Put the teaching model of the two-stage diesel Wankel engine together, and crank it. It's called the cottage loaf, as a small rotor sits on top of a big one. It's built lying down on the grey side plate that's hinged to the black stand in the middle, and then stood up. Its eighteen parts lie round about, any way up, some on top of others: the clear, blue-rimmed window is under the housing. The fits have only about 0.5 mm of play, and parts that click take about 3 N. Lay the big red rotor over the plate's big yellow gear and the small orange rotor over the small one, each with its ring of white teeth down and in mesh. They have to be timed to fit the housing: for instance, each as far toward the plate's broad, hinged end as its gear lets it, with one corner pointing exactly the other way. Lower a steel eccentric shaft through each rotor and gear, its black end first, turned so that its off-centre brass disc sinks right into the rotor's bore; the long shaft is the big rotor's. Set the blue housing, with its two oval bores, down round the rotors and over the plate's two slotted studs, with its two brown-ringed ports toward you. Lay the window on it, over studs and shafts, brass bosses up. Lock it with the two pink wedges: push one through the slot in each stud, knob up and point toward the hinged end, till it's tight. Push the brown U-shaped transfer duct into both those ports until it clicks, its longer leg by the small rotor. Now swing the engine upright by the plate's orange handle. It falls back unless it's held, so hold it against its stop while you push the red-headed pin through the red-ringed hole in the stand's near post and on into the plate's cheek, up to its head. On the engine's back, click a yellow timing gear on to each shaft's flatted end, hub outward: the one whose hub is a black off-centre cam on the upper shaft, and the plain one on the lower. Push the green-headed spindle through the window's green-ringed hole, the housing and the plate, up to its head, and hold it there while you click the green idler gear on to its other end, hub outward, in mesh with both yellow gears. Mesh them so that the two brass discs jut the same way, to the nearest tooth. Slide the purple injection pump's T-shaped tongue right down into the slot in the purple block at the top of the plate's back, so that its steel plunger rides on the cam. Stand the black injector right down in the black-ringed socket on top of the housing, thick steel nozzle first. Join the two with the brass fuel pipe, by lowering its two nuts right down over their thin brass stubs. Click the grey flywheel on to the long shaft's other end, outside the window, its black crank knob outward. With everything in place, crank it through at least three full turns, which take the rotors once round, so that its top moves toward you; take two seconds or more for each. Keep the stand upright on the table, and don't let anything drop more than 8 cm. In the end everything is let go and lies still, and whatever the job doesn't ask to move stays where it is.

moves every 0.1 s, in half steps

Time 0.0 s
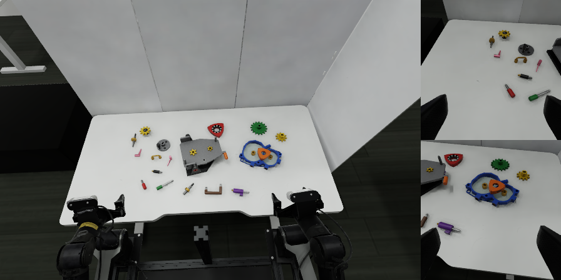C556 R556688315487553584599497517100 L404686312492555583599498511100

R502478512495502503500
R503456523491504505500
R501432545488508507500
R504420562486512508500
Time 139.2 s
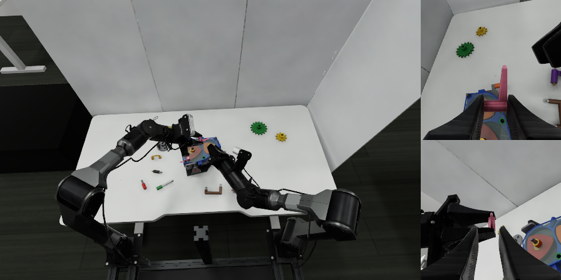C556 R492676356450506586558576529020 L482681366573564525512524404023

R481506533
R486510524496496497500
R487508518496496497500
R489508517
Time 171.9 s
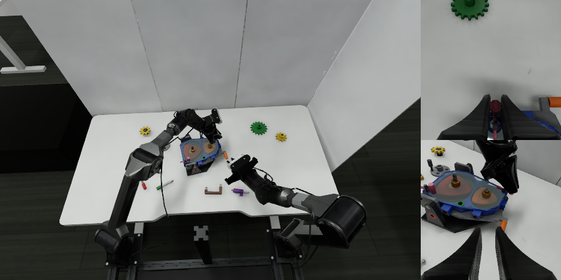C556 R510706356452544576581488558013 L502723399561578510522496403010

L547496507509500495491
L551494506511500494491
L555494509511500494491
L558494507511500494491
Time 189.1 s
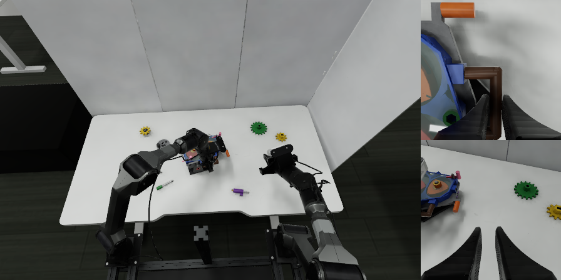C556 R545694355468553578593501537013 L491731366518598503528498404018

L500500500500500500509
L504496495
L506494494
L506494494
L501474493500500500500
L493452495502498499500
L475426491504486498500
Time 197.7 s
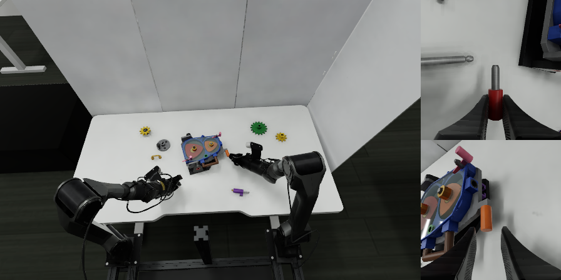C556 R515730376440549563573565520024 L457734343538581545575444537014

R494500497 L623490522523512472490
L620490524523512476490
L614488522523512479490
L588488532518510483490
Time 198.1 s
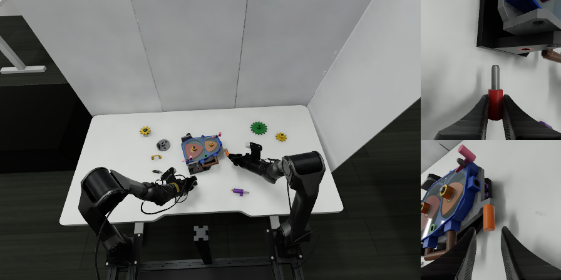C556 R515730376439548563573565521024 L474736346550572549570434527014

L567488544516508487490
L541486535511504492490
L526484522508502493490
L514484513506502494490
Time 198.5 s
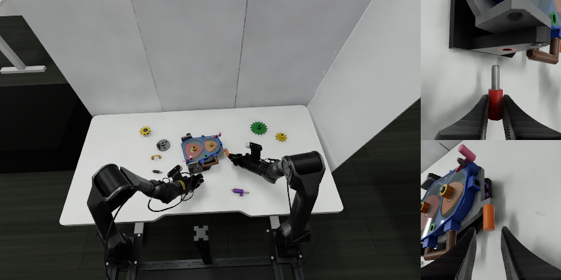C556 R515730376439548563573565521024 L479736349553569550568431523014

L511486512506502494490
L511486512506500494490
L510486510504500495490
L509486509
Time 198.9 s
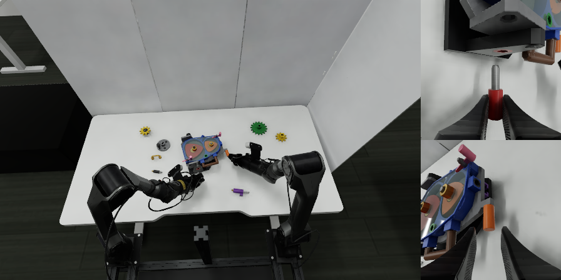C556 R515730376439548563573565521024 L480735350554567551568429521014

L506490506
L504494503
L501496502
L501496502
L501496502
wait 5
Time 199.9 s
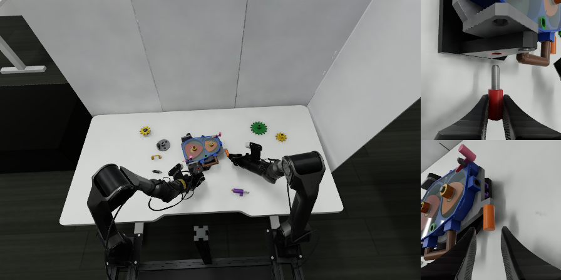C556 R515730376439548563573565521024 L481734350555566551567429521014

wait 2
R491508509
R483514518
R482512521
R486506524
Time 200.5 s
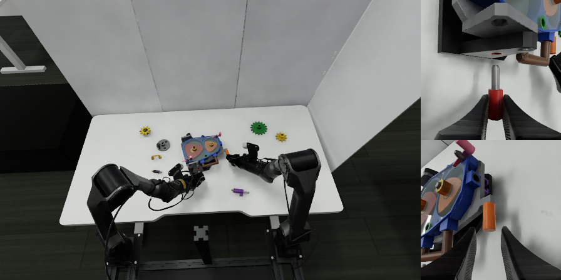C556 R512733377438549561573565522024 L481734350555566551567429521014

R488504525
R490504524500502500500
R491504521
R492506518
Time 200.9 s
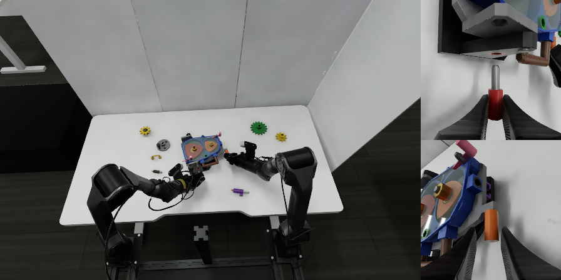C556 R509734379437548561572565523024 L481734350555566551567429521014

R493508517
R494508519
R497506515
R501504511
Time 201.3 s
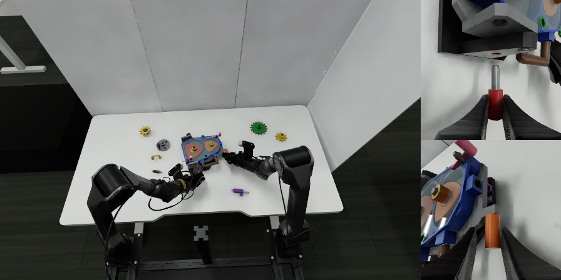C556 R508735380437548561572565523024 L481734350555566551567429521014

R505502509
R505502509
R505502509
R507502508
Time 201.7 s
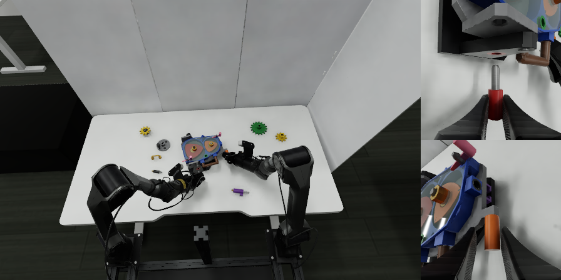C556 R508735381438549561573565522024 L481734350555566551567429521014

R506500506
R502500504498502501476
R502500504498502501476
R501498502501500502487
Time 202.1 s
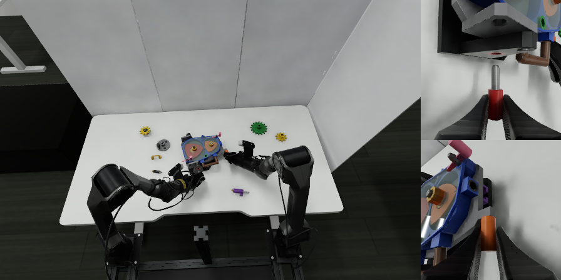C556 R508735381438550561573565521014 L481734350555566551567429521014

R501498502501500502487
R499498503501500502487
R498496501
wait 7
R500486500
R500476500500500504490
R503460501498500505490
R502444499498500508490
R498430496497500511490
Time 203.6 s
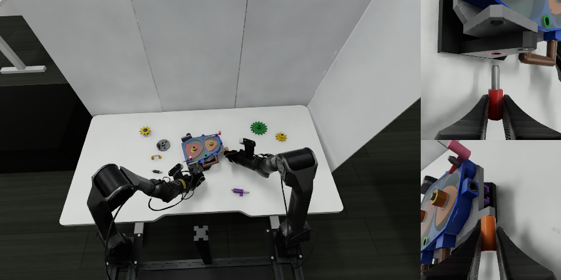C556 R509731381438549561573566521014 L481734350555566551567429521014

R494424497498500513490
R488418495498500513490
R485412492496500514490
R475408491497500515490
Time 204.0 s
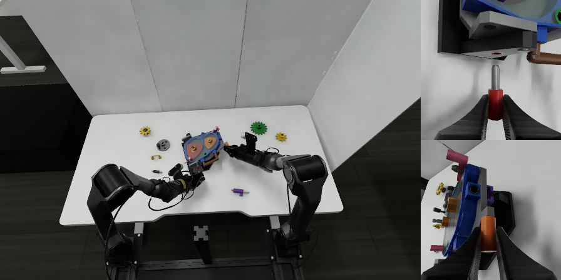C556 R508721381436548560570568520014 L481734350555566551567429521014

R467408488495502516490
R457410484497500515490
R449410482496500518490
R439414480496500518490
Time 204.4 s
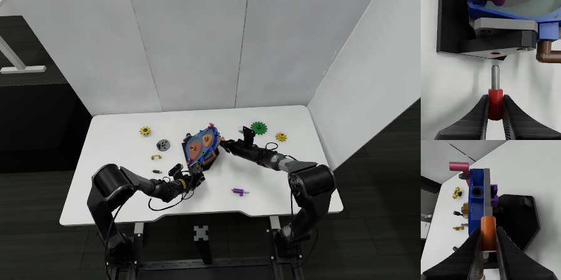C556 R504708380434546560567572519014 L481734350555566551567429521014

R433418477496500518490
R428426475496498518490
R426432476496498518490
R428446475497496515490
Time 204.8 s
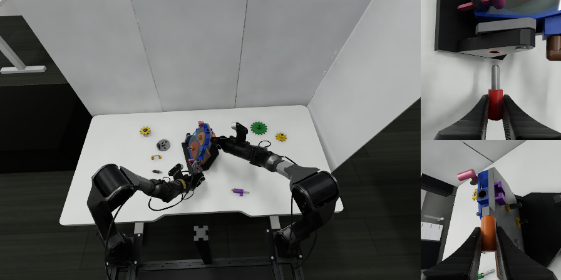C556 R494697377431541560561577516014 L481734350555566551567429521014

R436458478498498513490
R450472484498498508490
R460480485
R466484487500498504490
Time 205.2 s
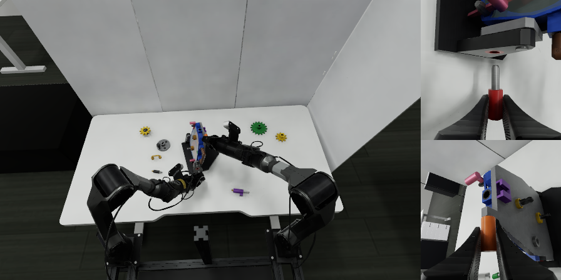C556 R485692374429539559557580516014 L481734350555566551567429521014

R468488488
R471490488500498504490
R479492491
R482494492
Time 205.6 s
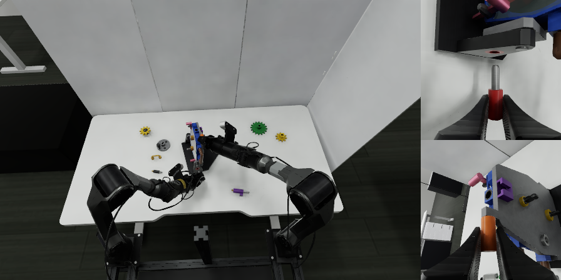C556 R481691373429538559556582515014 L481734350555566551567429521014

R482494492499498503490
R479494491
R478494489
R484496491
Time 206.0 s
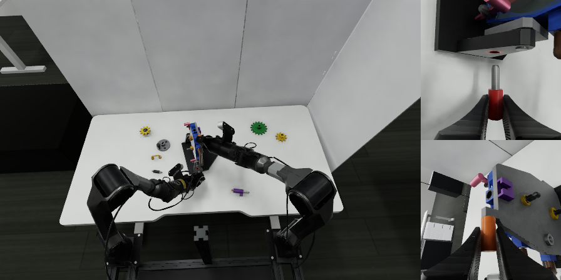C556 R479690373429537559555582515014 L481734350555566551567429521014

R489496492
R492498493
R493498495
R493498495
R493498495
R494498494
R495498496
R495498496
R495498496
R495498496
R498498496
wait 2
L497500499
L494498501
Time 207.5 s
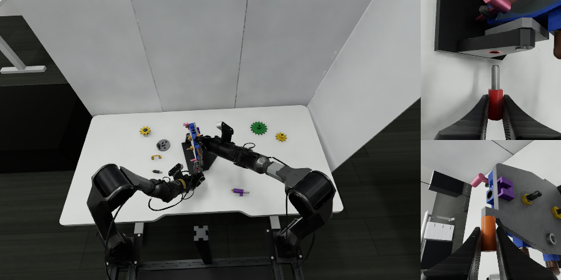C556 R478690373428537559555582515014 L481734350555566551567429521014

L493498504
L494500506
L494504506
L495504507
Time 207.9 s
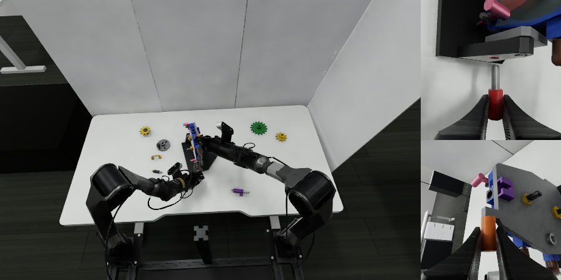C556 R478690373428537559555582515014 L480734352555566551567428521014

L498502505
hold
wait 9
L498502501
L497502504
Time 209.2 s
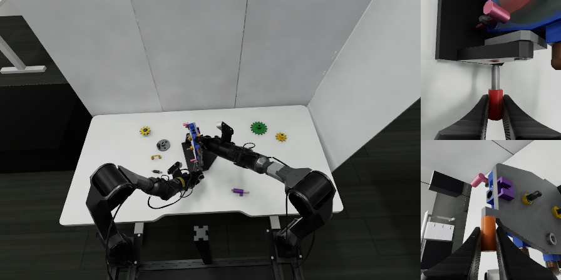C556 R478690373428537559555582515014 L480734352555566551567428521014

L497502506
L499502507
L499500507
L499500507
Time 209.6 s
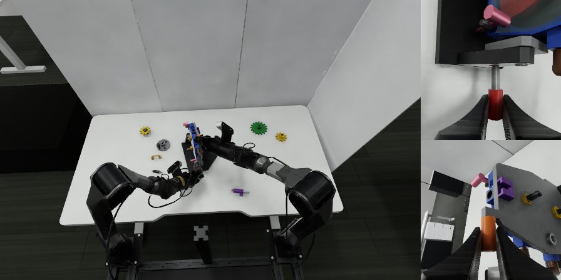C556 R478690373428537559555582515014 L479734353555566551567429521014

L497500511
L496500514
L498498513
L500500500
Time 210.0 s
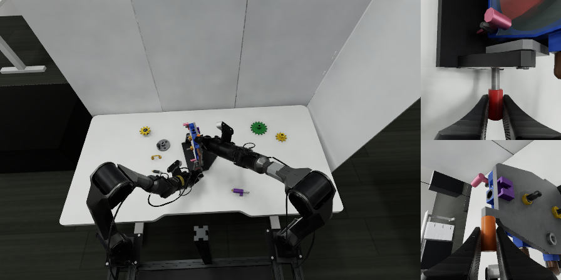C556 R478690373428537559555582515014 L479734354555567550567429520014

L500500500500500500490
L500498500
hold
L498498505
L495498512
L495498512
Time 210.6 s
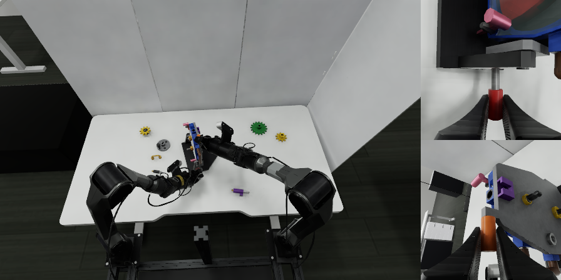C556 R478690373428537559555582515014 L479734354556567550568429519014

L500500500
L500500500500500500490
hold
hold
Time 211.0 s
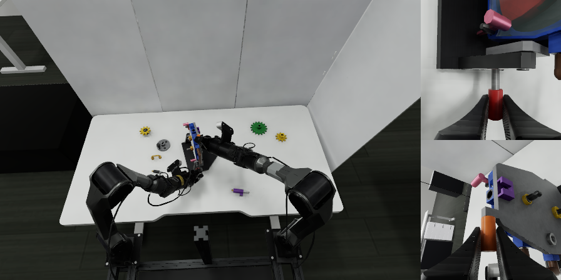C556 R478690373428537559555582515014 L479734354556567550568429519014

hold
L498500505
L497500511
L497500511
L498500513
L496500514500498500490
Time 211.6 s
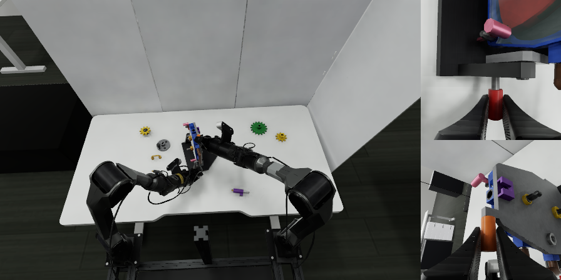C556 R478690373428537559555582515014 L478734356555567550568429520014

L497500511
L497500511
L496498514
L496498514
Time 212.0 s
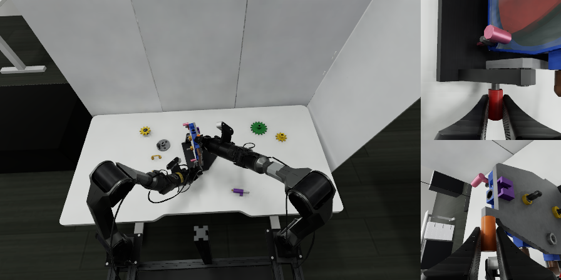C556 R478690373428537559555582515014 L478734357555567550568429519014

L500500500
L500500500500500500490
hold
hold
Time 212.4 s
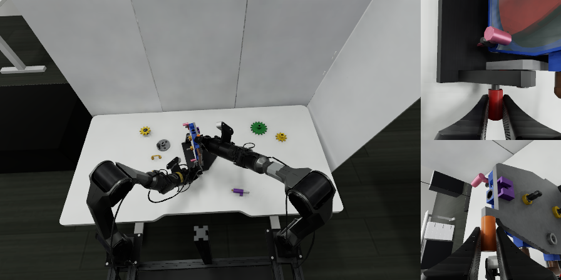C556 R478690373428537559555582515014 L478734357555567550568429520014

hold
L498500505
L497498511
L498498513
L496498514
L497498515
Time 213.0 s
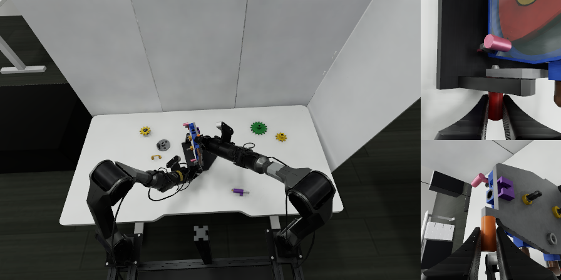C556 R478690373428537559555582515014 L477734359555567549568429520014

L497496515
L500500500
L500500500500500500490
hold
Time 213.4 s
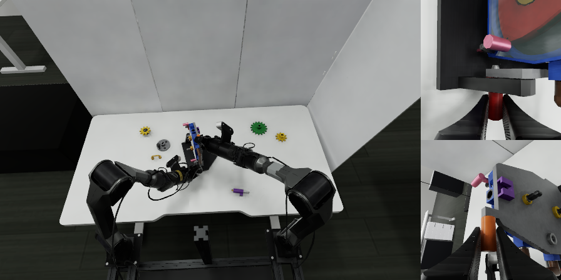C556 R478690373428537559555582515014 L477734359556567548569430519014

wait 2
R500500500
hold
R500500500500500500514 L501500502500500500514
R500500500500500500512 L501500502500500500512
R500500500500500500508 L498500501500500500509
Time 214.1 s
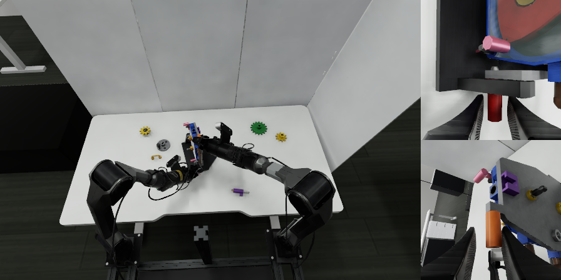C556 R477690371427537558554583514025 L477734359556567549568430519024

R508500507
R509502509
R508500507
R526492488 L487484484
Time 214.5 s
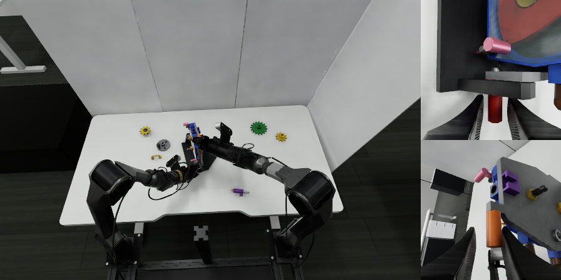C556 R477690371427537558554583515025 L477734359556567549568429519024

R544482472 L472468474
R577484488495522496500 L454446482509502500500
R600490512491540491500 L441434496516504500500
R619522540481556481500 L430422522531506504500
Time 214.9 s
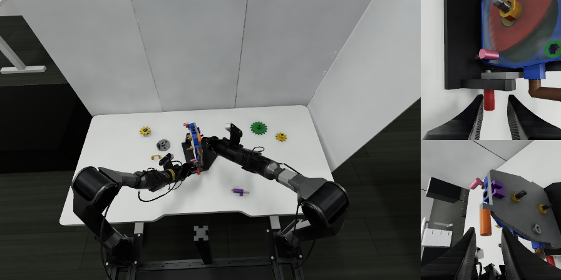C556 R488687370435540565558581508025 L470724359557563553568428514024

R629548553472564474500 L424416541541508505500
R626566553467560472505 L417410545550512509500
R620566549467554472505 L418402542559514512500
R611568549468544470505 L415400528562516519500
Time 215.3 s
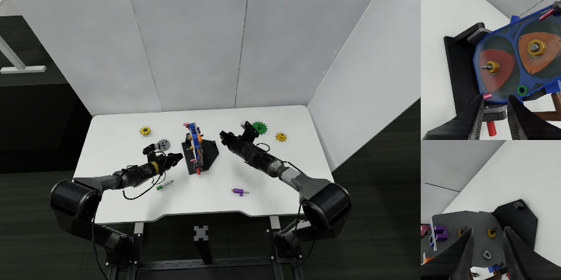C556 R508696378465558573566571476030 L455710367556550566571431492024

R607572547469538467500 L413402515562516523500
R607572547469534467500 L408404497563516532500
R607570547470530469500 L406408482564518538500
R608566549471526468505 L409420463562518548500
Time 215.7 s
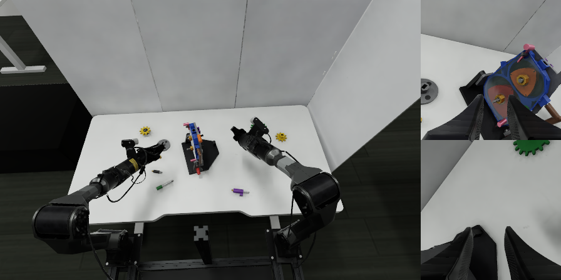C556 R523706385487572568570555455032 L440696369554536576579448468024

R608564549471522468505 L416432450560518556500
R609560546474520469500 L430452438548516560500
R611558545475518470500 L442470434539516561500
R612554544476516472500 L457488437528514556500
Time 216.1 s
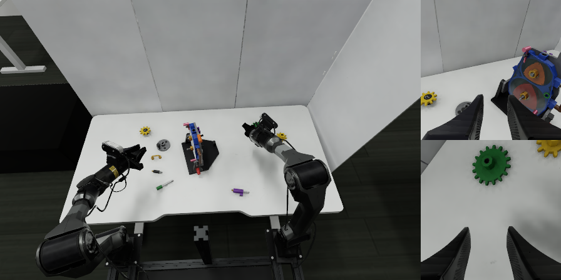C556 R542717395508582557572534440036 L425685360549529582587492451024

R614552543475512470500 L468500440520512550500
R615550540476510472500 L485504460513510532500
R616548538478508471500 L499504478506506515500
R608544532480508475500 L506502490
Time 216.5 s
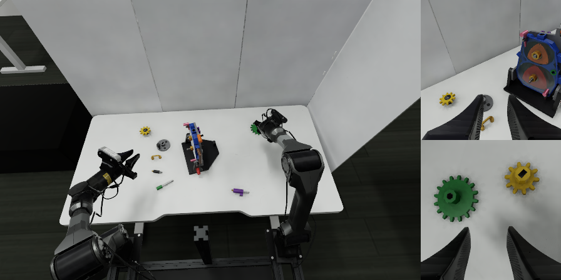C556 R558724402521585548572519433036 L421685355547533582584512447024

R603538526480506476500 L507500492
R590532520482504480500 L506502494
R581528515483504482500 L506502494
R553520506488504486500 L506500494
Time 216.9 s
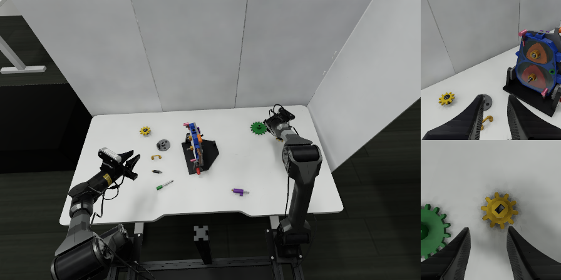C556 R574730407532586540572506431036 L421686354547533582584512447024

R530510500491502491500 L505498497
R514504497495502496500
R507502496
R505502497
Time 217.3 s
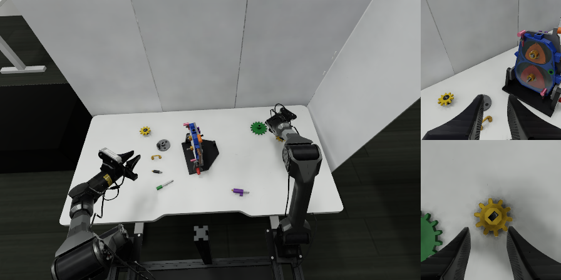C556 R576731407533586539572503431036 L422686354547532582584512447024

R504502495
R504502495
R504502498
hold
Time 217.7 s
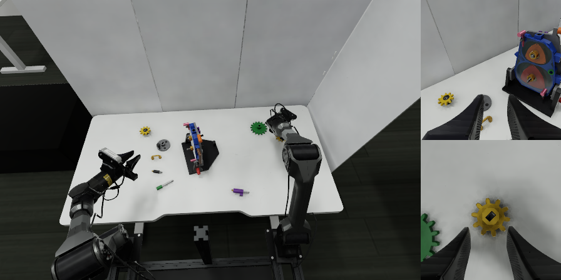C556 R576731407534586537572502430036 L422686354547532582584512447024

hold
hold
hold
R507514505
R513526511
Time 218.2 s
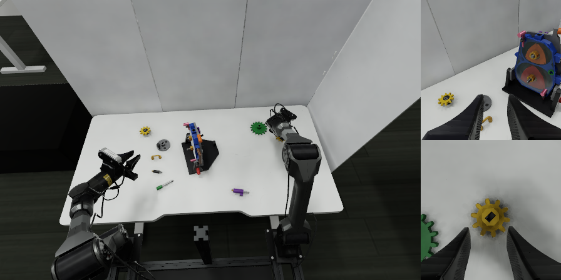C556 R577732407535586537572501430036 L422686354547532582584512447024

R514528513
R512526514
R509520516
R507518517
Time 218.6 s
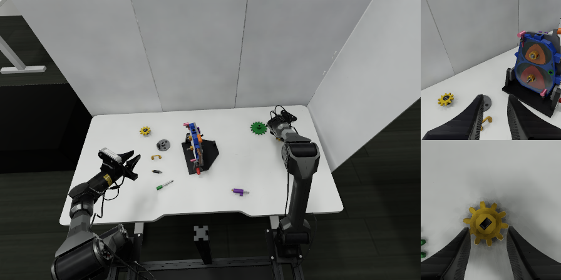C556 R579737408535587535571499430036 L422686354547532582584512447024

R507516517
R506514515503498501500
R505508513
R504508512
